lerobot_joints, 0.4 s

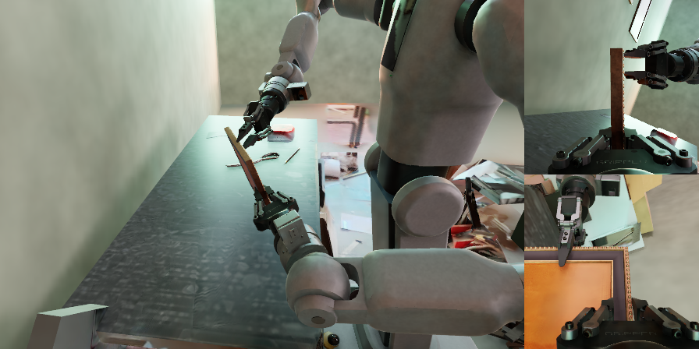R joints 28 31 -103 123 -7 1 19, 400 12 223, 41 88 -25, 33 11 94, 22. L joints 85 -53 -26 -99 -43 6 61, 362 69 142, 31 -95 0, -89 -29 34, 14. Camera 367 689 531, -2 -87 -50, -100 2 0
{"right_j1.pos": 28.3, "right_j2.pos": 30.7, "right_j3.pos": -103.4, "right_j4.pos": 123.2, "right_j5.pos": -6.8, "right_j6.pos": 1.4, "right_j7.pos": 18.9, "right_grip.pos": 22, "left_j1.pos": 84.7, "left_j2.pos": -53.2, "left_j3.pos": -25.8, "left_j4.pos": -99.4, "left_j5.pos": -43.2, "left_j6.pos": 6.3, "left_j7.pos": 60.7, "left_grip.pos": 14}

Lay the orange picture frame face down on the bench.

{"right_j1.pos": 28.3, "right_j2.pos": 30.7, "right_j3.pos": -103.4, "right_j4.pos": 123.2, "right_j5.pos": -6.8, "right_j6.pos": 1.4, "right_j7.pos": 19.0, "right_grip.pos": 41, "left_j1.pos": 84.8, "left_j2.pos": -53.4, "left_j3.pos": -25.7, "left_j4.pos": -99.4, "left_j5.pos": -43.1, "left_j6.pos": 6.2, "left_j7.pos": 60.7, "left_grip.pos": 0}
